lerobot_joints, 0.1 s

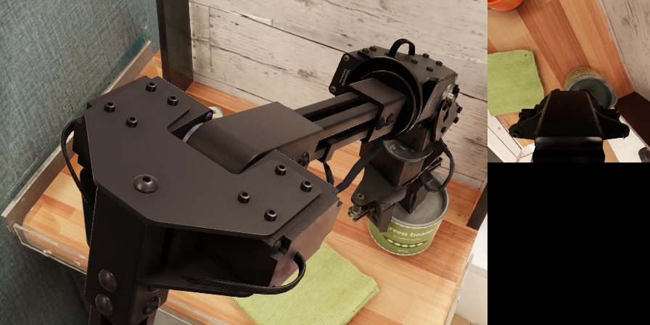R joints -10 20 13 0 57 -74, 338 -68 60, 3 0 -100, 89 -45 2, 24. Camera -21 -115 595, 52 28 -81, 47 -88 0
{"j1.pos": -10.5, "j2.pos": 19.9, "j3.pos": 12.8, "j4.pos": 0.5, "j5.pos": 57.3, "j6.pos": -74.2, "grip.pos": 48}

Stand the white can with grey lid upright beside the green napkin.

{"j1.pos": -10.3, "j2.pos": 19.3, "j3.pos": 11.5, "j4.pos": 0.3, "j5.pos": 59.4, "j6.pos": -74.0, "grip.pos": 61}
